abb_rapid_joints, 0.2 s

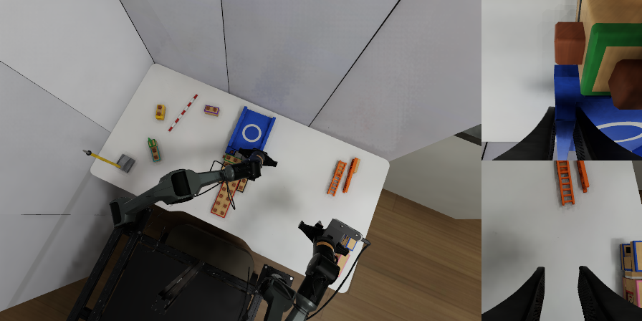R joints -13 56 -44 2 48 -5, 251 -352 235, 53 -7 -85, -12 -99 0, 27. L joints -49 145 -118 32 51 113, 448 -50 40, 51 2 -86, -4 100 0, 14. Camera 153 -96 1151, 20 10 -97, 42 -91 0
T_ROB_R: MoveAbsJ [-13.1,56.3,-43.8,1.8,48.1,-4.8], vmax, fine, tool0;
T_ROB_R: g_MoveTo 27.5;
T_ROB_L: MoveAbsJ [-48.8,145.0,-118.0,31.6,51.5,112.7], vmax, fine, tool0;
T_ROB_L: g_MoveTo 13.7;

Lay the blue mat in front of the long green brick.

T_ROB_R: g_MoveTo 28.2;
T_ROB_L: MoveAbsJ [-48.5,144.4,-117.8,30.7,51.7,113.5], vmax, fine, tool0;
T_ROB_L: g_MoveTo 0.0;
